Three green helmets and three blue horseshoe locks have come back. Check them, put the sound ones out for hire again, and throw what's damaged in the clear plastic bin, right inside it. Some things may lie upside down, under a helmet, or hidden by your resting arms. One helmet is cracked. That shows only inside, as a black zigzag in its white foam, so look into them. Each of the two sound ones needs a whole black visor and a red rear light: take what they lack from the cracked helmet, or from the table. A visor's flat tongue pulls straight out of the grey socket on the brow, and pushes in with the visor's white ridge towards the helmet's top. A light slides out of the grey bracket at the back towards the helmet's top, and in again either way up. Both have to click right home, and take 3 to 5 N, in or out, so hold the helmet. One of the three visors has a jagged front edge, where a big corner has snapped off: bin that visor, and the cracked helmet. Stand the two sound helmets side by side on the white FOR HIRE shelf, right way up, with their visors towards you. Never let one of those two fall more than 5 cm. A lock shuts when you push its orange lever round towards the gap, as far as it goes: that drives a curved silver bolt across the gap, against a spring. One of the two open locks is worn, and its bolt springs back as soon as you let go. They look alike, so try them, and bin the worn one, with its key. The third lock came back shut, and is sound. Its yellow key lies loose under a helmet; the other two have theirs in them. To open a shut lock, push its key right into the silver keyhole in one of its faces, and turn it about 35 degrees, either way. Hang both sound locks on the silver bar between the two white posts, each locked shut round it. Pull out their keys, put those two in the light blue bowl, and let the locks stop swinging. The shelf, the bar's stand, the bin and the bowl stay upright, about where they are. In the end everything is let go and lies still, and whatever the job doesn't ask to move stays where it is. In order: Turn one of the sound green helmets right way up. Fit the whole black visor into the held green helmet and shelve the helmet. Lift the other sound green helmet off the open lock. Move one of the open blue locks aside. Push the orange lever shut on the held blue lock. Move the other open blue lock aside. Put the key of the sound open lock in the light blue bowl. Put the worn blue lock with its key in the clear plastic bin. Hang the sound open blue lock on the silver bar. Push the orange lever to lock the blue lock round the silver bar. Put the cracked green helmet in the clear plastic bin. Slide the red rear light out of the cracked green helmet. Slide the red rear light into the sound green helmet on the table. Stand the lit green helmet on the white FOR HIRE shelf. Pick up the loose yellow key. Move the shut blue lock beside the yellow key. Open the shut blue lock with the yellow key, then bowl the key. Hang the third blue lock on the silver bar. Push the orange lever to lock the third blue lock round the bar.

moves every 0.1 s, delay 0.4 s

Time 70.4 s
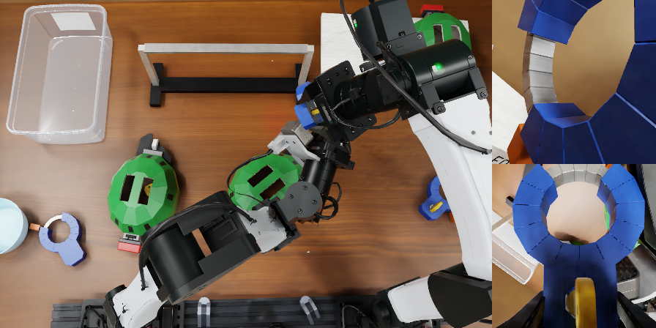C573 R525654317452586518546541421042 L543672327535482592544417467008

R507501502501503496490 L488508507497494501500
R507501502501502497490 L487507507497493501500
R506501502501502497490 L487507507497493501500
R506501502 L486507507497493501500
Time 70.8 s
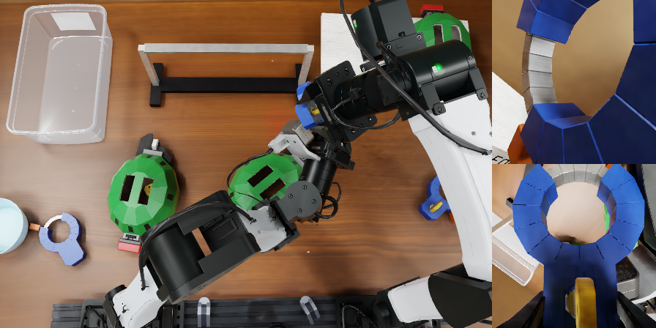C573 R526654317453586518545541421042 L544672327536482591545417466008

R506501502 L486507507497493501500
R506501502 L486507507497493501500
R506501502 L486507507497493501500
R506501502 L486507507497493501500
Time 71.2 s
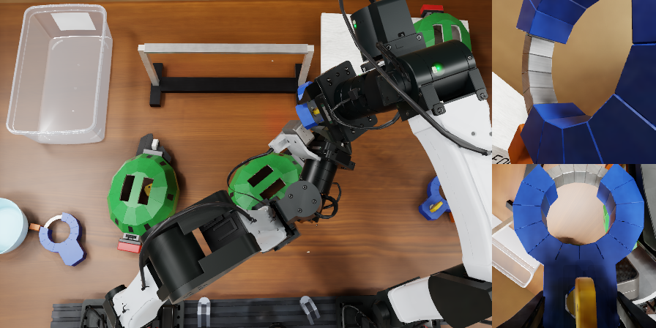C573 R526654317454587519545541421042 L544672327537482591545417466008

R506501502 L486507507497493501500
R506501502 L486507507497493501500
R506501502 L486507507498493500500
R506500503 L488507505497494500500
R506500504502501498490 L490507503497495501500
R506499506503500497490 L494507497497497500500
R506499508504500497490 L497508492496498500500
R506498509505500497490 L497509485496499500500
R505498509505499497490 L497510478496500500500
R504497508505499498490 L494511472496500500500
R502496507504498500490 L492508469496500499500
R499496505503497501490 L495501471497501498500
R491496504503495504490 L502490472500504496500
R487496506503494506490 L510483472502507494500
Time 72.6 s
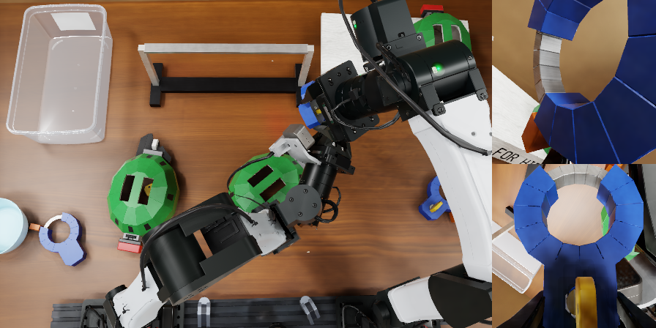C573 R528655318458588520546540421042 L544675325537484592546418467008

R486496505502494506490 L514481474502509494500
R488498502501495505490 L516482475502510495500
R490498502500495504490 L516482476502510496500
R493499501500496503490 L517482476502511496500
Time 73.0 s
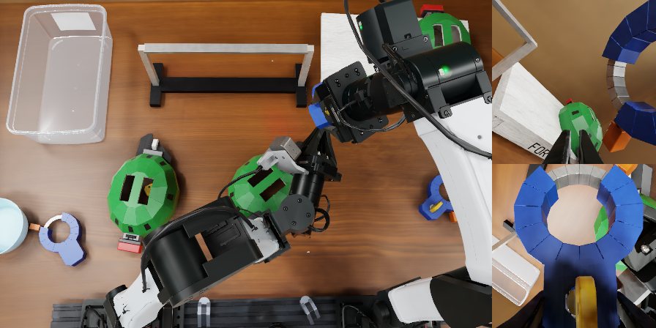C573 R531655318463590523545539420042 L537681323528490595552418476008

R495500501500498502490 L517482476502511496500
R497501502 L515485481502509496500
R498502502 L511492489501507498500
R500502502 L506498494500504499500
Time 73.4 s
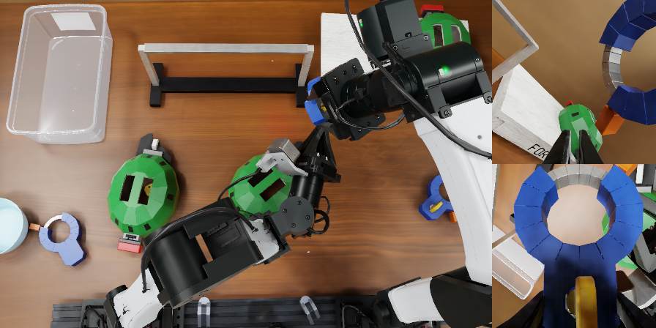C573 R529654319459588524546542422042 L537680322528489595551417476008

L503499497
L502499498
hold
hold
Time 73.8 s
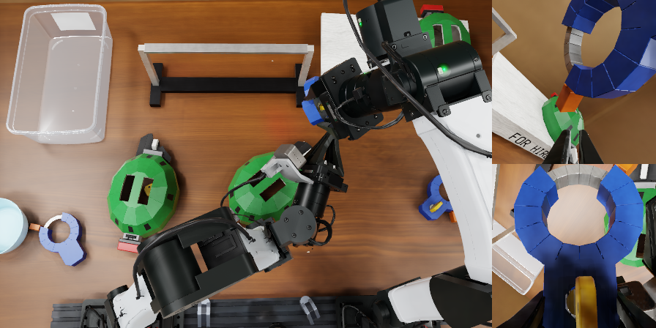C573 R529654319458588523547543423042 L540676318534487593546416471008

hold
hold
hold
L492497498
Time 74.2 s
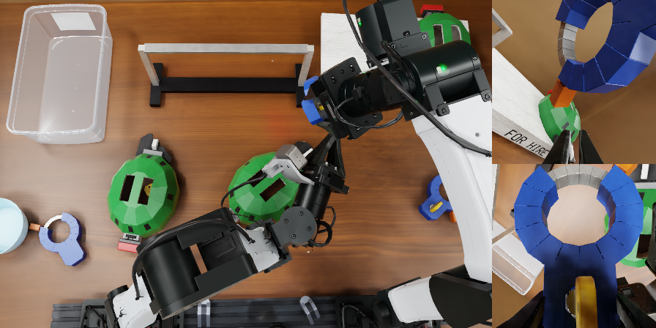C573 R528654319458588523547543423042 L541676317535487593545416471008

L485493495
L469482489
L457473485501500500500
L449463483
L447458483
L449453484
L450449486
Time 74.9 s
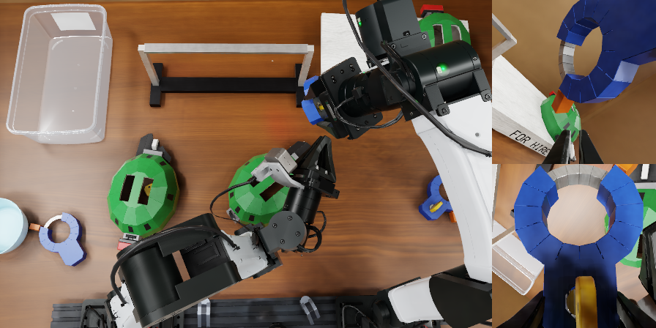C573 R528654319457588523547543423042 L534673314536488592546416471008

R495507501501499497490 L454445487
R491513502502498495490 L456444486501499498500
R481530502504496488490 L460442486
R473546502505494482490 L463432486502499496500
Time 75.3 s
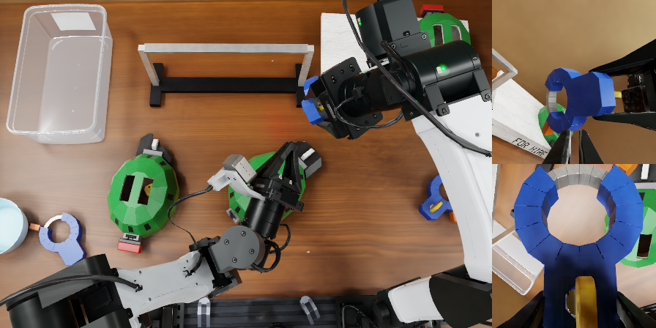C573 R528654319457588523547543423042 L517657306538488592546416470008

R469557503506494478490 L466426485503499495500
R471562505507495475490 L467428483503499495500
R473564507509497473490 L475444487502498496500
R474562508510497472490 L483458490502498497500
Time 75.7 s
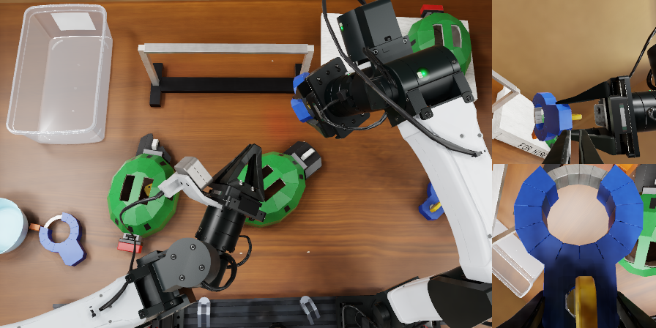C573 R523658321460588527552546428042 L502642299538491592549418471008

R475560509512497472490 L490475497501497499500
R476559511513496471490 L496487501500497501500
R477558511513496471490 L498491503500497501500
R477556512514495471490 L498490503501497500500
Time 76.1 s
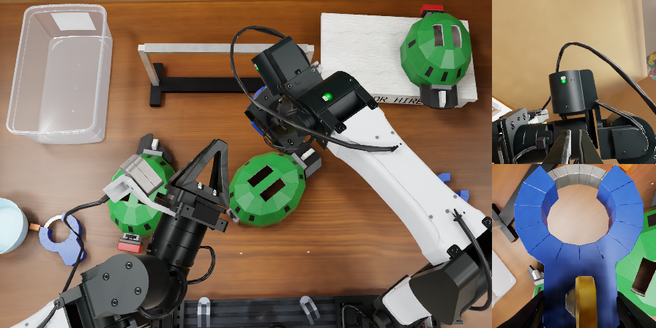C573 R507676323475592531569539439042 L491622293539487591544416469008

R474548515516495473490 L498490503501497500500
R471540518518494475490 L498491503501497500500
R478532517516494479490 L499493503
R486528515514495481490 L501498502
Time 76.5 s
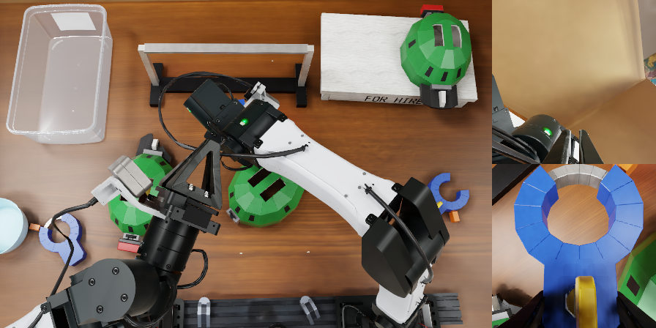C573 R495698324497593538583524449042 L490619292539487591544416469008

R497520512510497485490 L501499502
R502515510507499489490
R505507508505499492490 L500498500
R504507505503500494490
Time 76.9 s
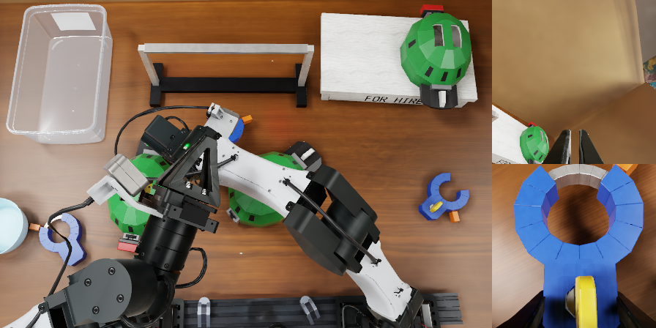C573 R484717325514587547590509458042 L489617292537486592545416469008

R504506503502500495490
R504505503502500495490
R504505502501500496490
R504504502501500496490
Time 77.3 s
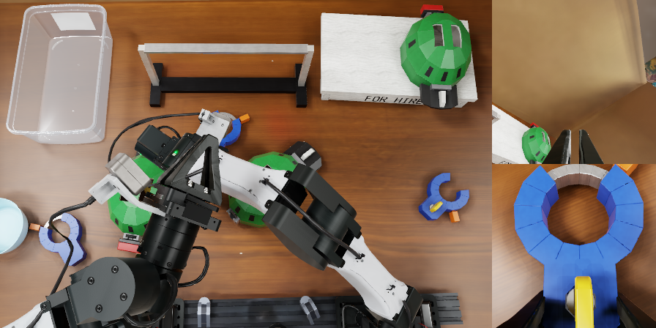C573 R484722327520583551591503460042 L490617293537486592545416470008

R504504501501499496490
R503504501501499496490
R503504500501500496490
R502503500
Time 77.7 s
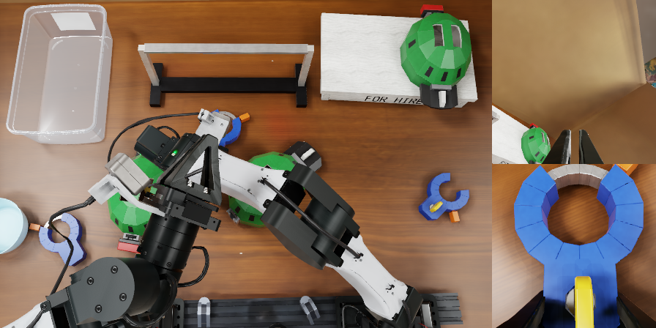C573 R484722328521583552591502460042 L489617293536486592545416470008

R502502499
R502501499
R502501499
R502501499
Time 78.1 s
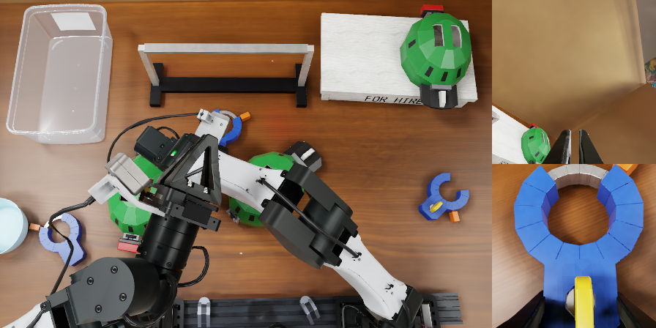C573 R484723328523582553592501460042 L489617293536486592545416469008

R501501499
hold
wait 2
R500501500500500500518
R500501500500500500518
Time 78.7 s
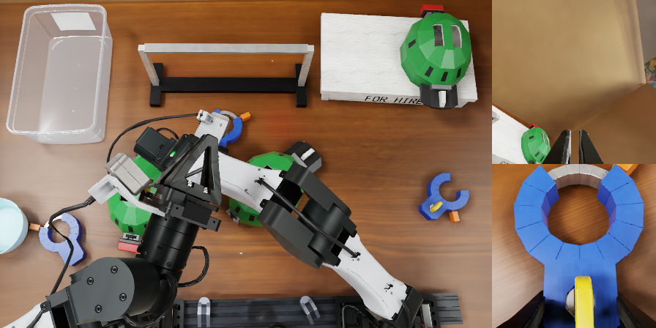C573 R485723328524581553592500460042 L489617293536486592545416469008

R500501500500500500515
hold
hold
hold
R500495500500500501500
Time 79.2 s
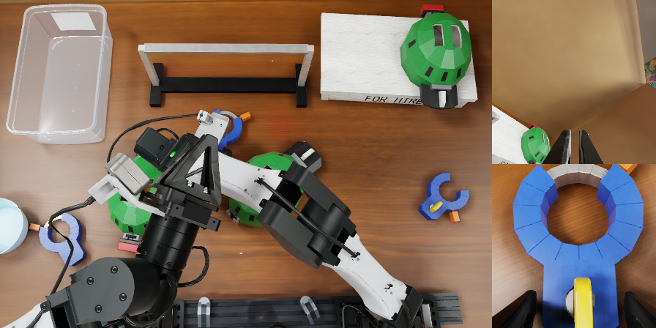C573 R485723328524581553592499460058 L489617293536486592545416469008

R500492500500500502500
R499481500501500503500
R498470501502500505500
R503458504504500507500
R506446508505501510500
R523445515504502509500
R540453522502504507500
R557464526501505505500
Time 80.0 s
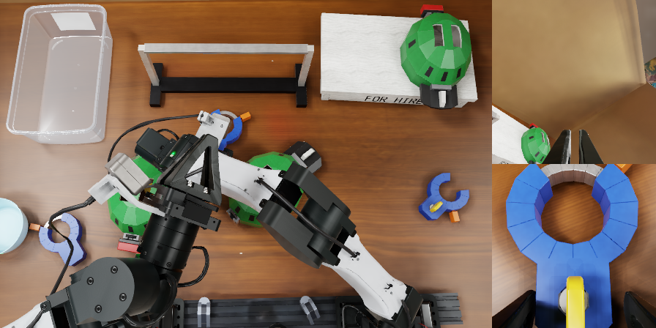C573 R485723328525581553592498460058 L489617293536486592545416469008

R563470525500505504500
R565471518500503504500
R564471514500502504500
R566472508500502503500
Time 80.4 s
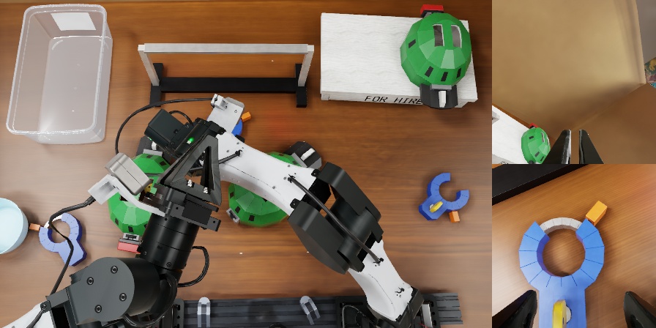C573 R493710332521581555590506456058 L489617293536486592545416469008

R566475505500502503500
R567478499501502503500
R567480495502502503500
R566483489502502503500
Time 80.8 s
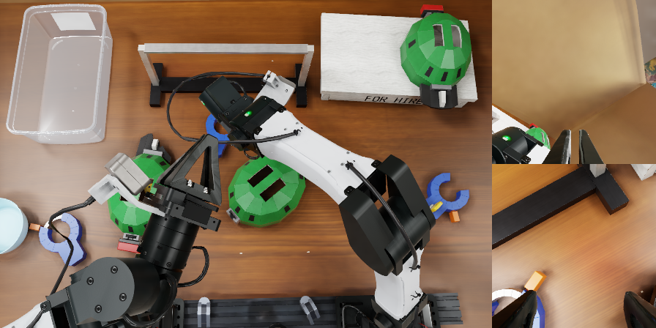C573 R516703339524582553586507449058 L489617293536486592545416469008

R565485486502502502500
R564488480502501502500
R563490477503501501500
R561494471503501501500
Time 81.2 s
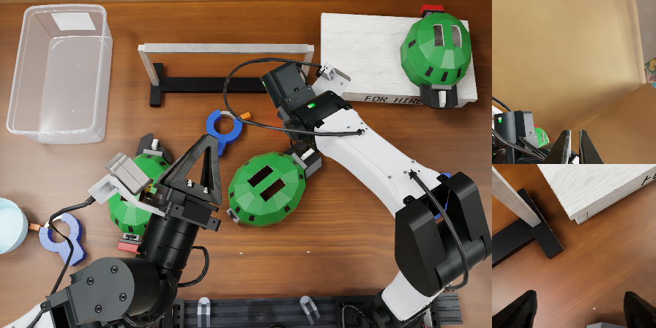C573 R540698340527582551581509442058 L489617293536486592545416469008

R559497467503501500500
R555501462503501499500
R552503459504501499500
R548508456504501498500
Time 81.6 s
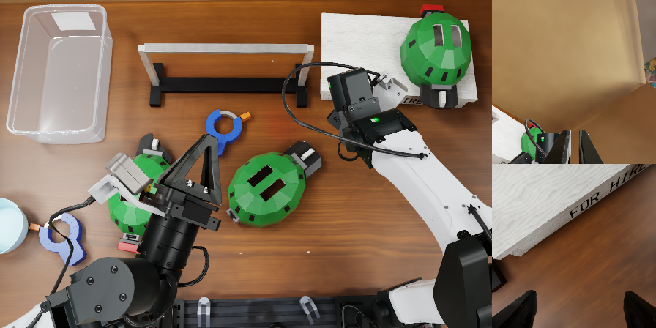C573 R564696334530581551576511436058 L489617293536486592545416469008

R545511453504502497500
R540517451504502495500
R536520450504502494500
R527526456500500496500
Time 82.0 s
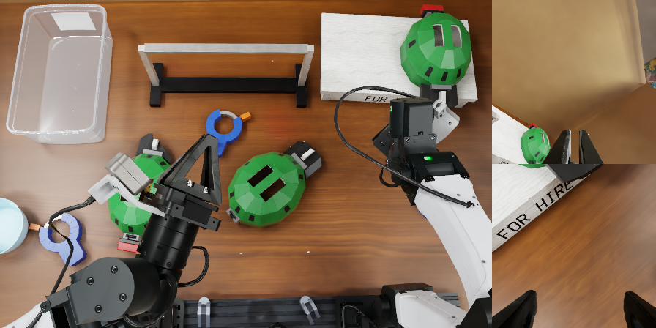C573 R585697321536578551571513431058 L489617293536486592545416469008

R518529463497499497500
R507526479496496500500
R500520489495496501500
R497510498498495502500
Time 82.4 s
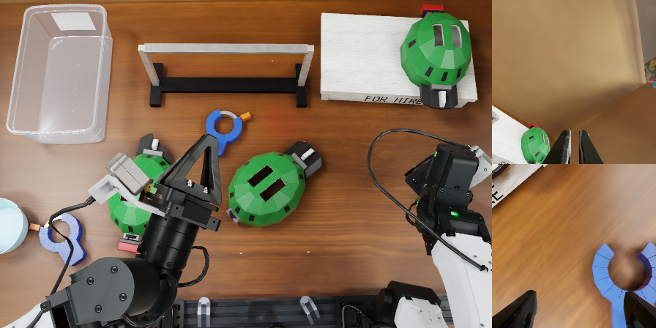C573 R600703303545574551565512425058 L489617293536486592545416469008

R497506499500496501500
R497503500501497501500
R497503500
R497502500
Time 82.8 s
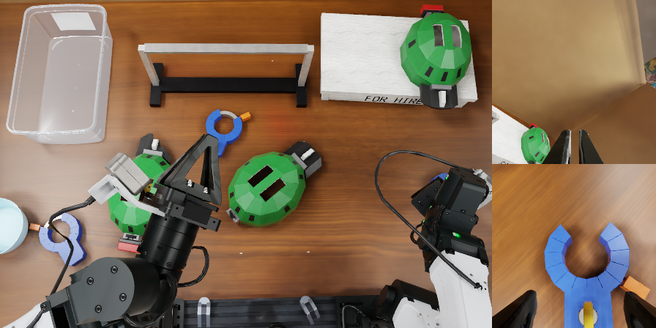C573 R604710296546576546564507424058 L489617293536486592545416469008

R497502500
R498502500
hold
hold
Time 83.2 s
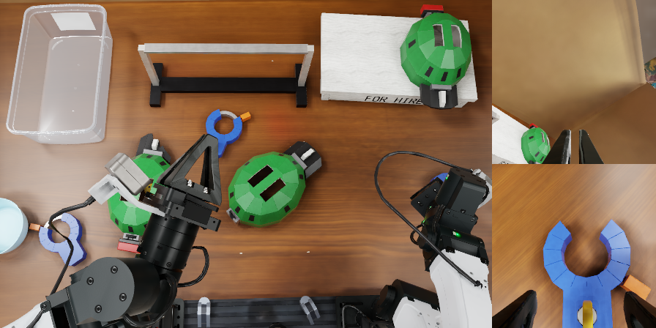C573 R604711296545576546565507425058 L489617293536486592545416469008

hold
hold
hold
hold
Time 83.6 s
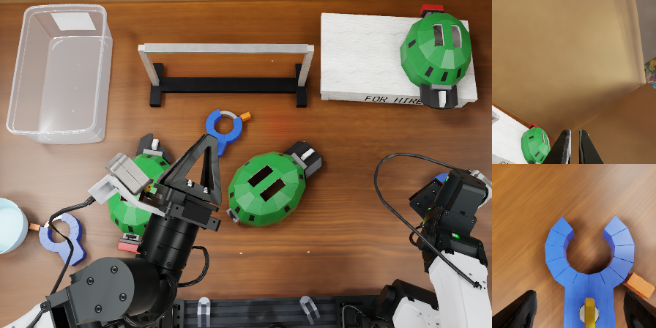C573 R604712295544577547566508426058 L489617293536486592545416469008

R500503499499501501500 L500507503497502503500
R500506498497501502500 L500515507495503507500
R499514496493501504500 L499530515489508514500
R498521494490501505500 L498540521485512518500
R497523494489501506500 L501547523482517521500
R498521495490500505500 L509551521480522522500
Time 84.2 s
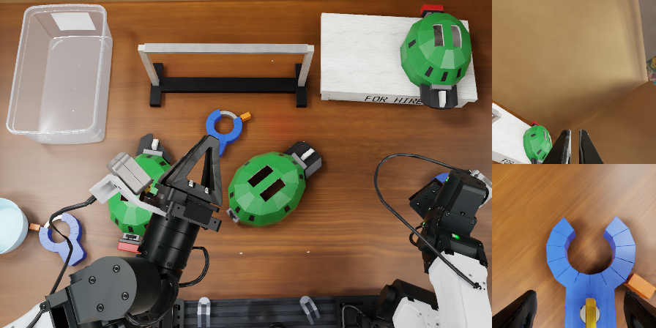C573 R604711296544577547567508426058 L490618293537487592546417470008

R499515498493500504500 L513557521478525525500
R499509501496500503500 L513558520478526526500
R500503503 L510557519480526527520
R501500504 L507555520481525527520
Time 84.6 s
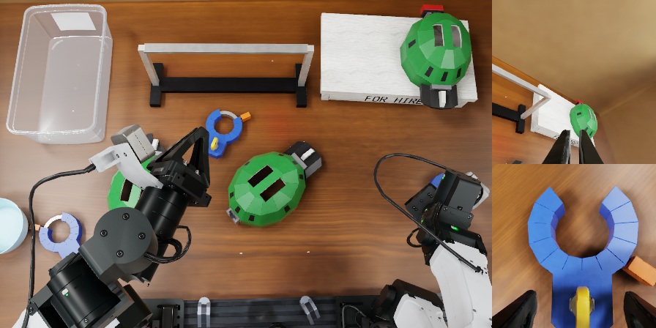C573 R603719293539584538566503425058 L485634303540517590566427485008

R501498505 L504555521482524528509
R501498504 L500552524483523528500
R501498504 L497554526483522529500
R501498504 L494554528483521529500
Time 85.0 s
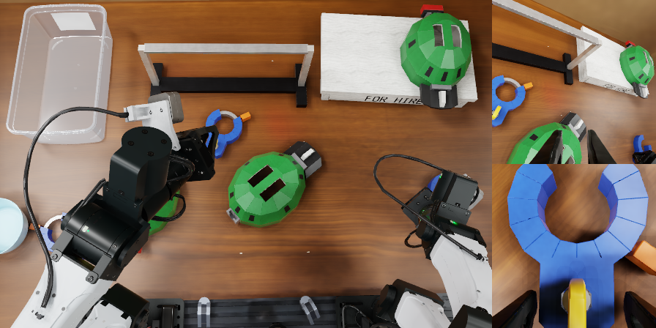C573 R602723291537587533566501425058 L487657312544557570584446491023

R502497504 L492555529483520529500
R502496505 L488556530483519530500
R502496505 L486553527485516528500
R501497503 L485550523487514525500
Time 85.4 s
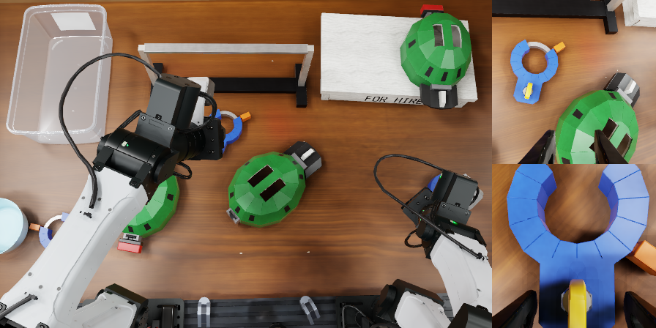C573 R602723291536587532566501425058 L488677320534585541594470483027

R501498502 L487536514491510518500
R500499501 L488524507494507512500
L490510503497504507500
L492503502499502505500
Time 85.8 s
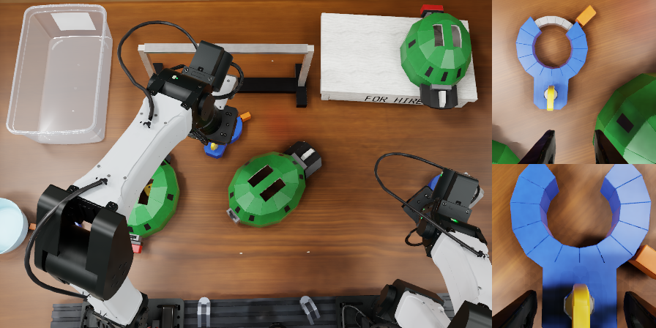C573 R602723292536587533566501425058 L488697329514598514595491470027

L493502501500502504500
L493502500499501504500
L492503499499501504500
L493503499499501503500
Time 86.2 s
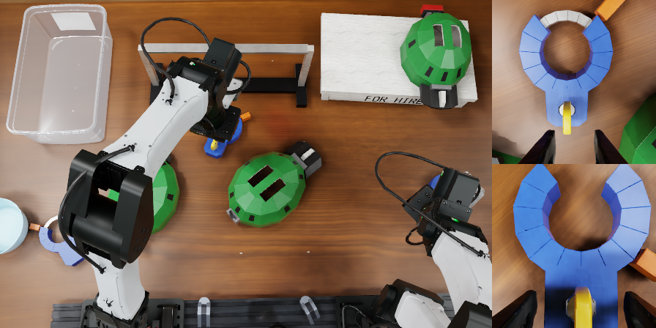C573 R602722292537587533566501425058 L486705332505600507593498464027

L494503499
L496503498
L498502498
L499501499
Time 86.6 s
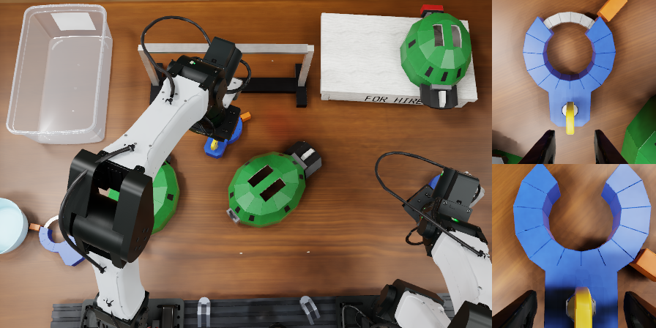C573 R602722292537587533566501425058 L486704332503600508593500463027

hold
hold
hold
hold
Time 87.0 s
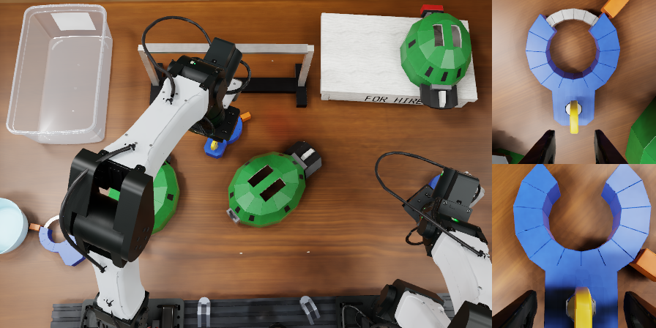C573 R602722292537587533566501425058 L485705332502600507593501462027

R500500499500500500460 L499504499
R500500499500500500460 L499507498
R500500500500500500460 L498515495498499501500
R500500500500500500460 L496524493496499502500
R500500500500500500460 L496529492494499502500
L495532491492499503500
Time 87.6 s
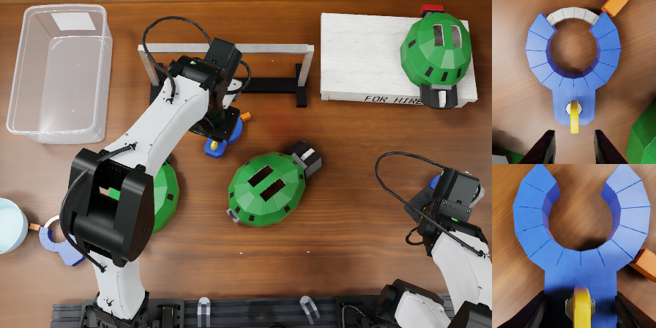C573 R602722292537587533566501425041 L485705332502600507593501462027

L496526492493499502500
L497520494495499502500
R501496500501500499490 L498511496
R501491501503500498490 L498507497
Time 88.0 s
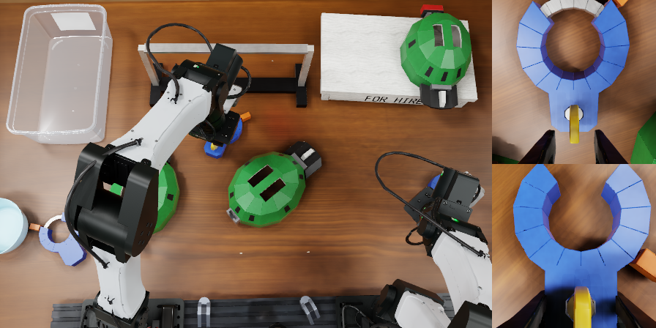C573 R602722292537587533566501425042 L485711331500600503593501462027

R495483504507498497490 L498505498
R491476507510495496490 L498504497
R472481509508487497490 L498504497
R456490509505480498490 L498504498
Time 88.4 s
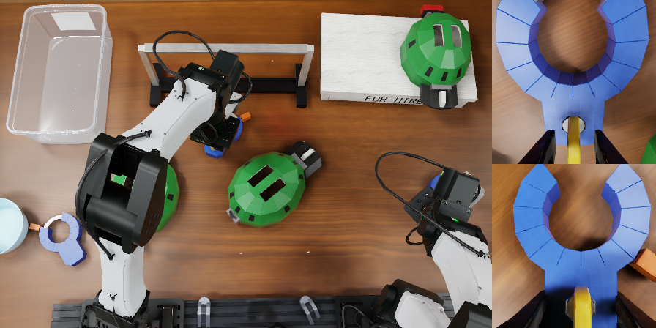C573 R602722292537587533566501425042 L484716330498600498593501462027

R443499508502474499490 L498504498
R438504506501473499490 L498503498
R438506506500473499490 L499502499
R440506505500474498490
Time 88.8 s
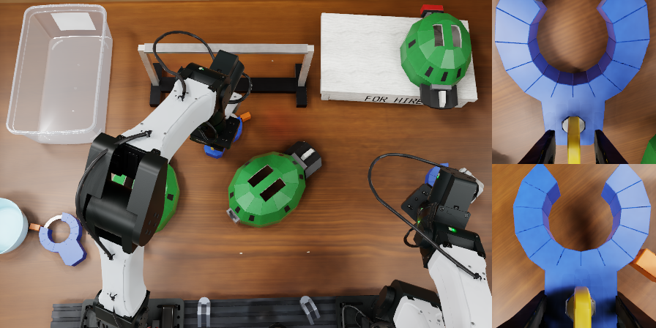C573 R596715296535582545574506433042 L484716330498600498593501462027

R455510503498480498490
R468514502496485497490
R486518500494493496490
R495519499493497496490
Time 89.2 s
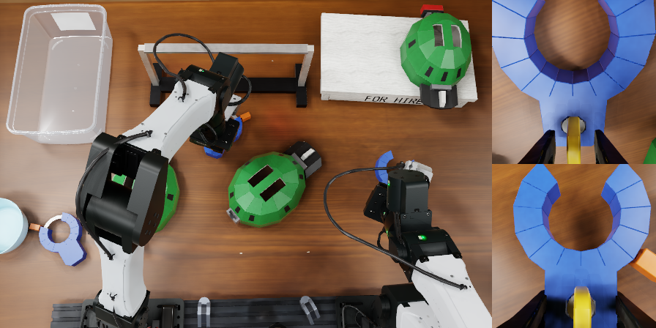C573 R574715300516581556593507464042 L484717329497600497593501462027

R500514500495500496490
R501509501498500497490
R501504503
R501504500
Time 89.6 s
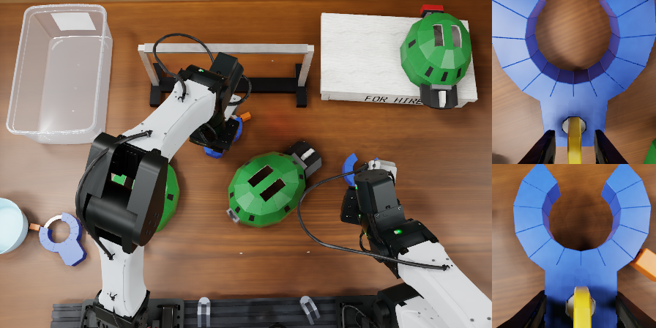C573 R563719300507584553598504480042 L484717329497600497593501462027

R501504499
R501504498
R501504498
R501504499
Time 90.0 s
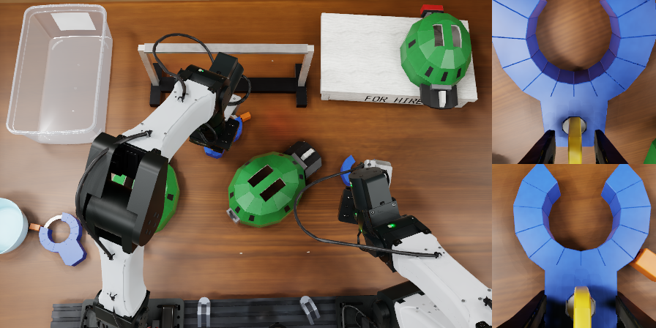C573 R563722300509586550598501481042 L484717329497600497593501463027

R501504498
R501504498
R501503497
R501503497
R501503497
R501504497
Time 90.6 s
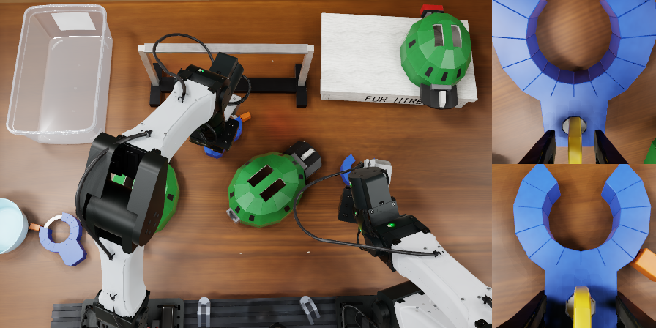C573 R563722300509586551598501480042 L484717329497600497593501463027

R501504497
R501503498
R501502498499500499518 L500500500500500500472
R501502498499500499518 L500500500500500500472
R501501498499500500516 L500500500500500500492
L500500500500500500494
L500500500500500500494
L500500500500500500494
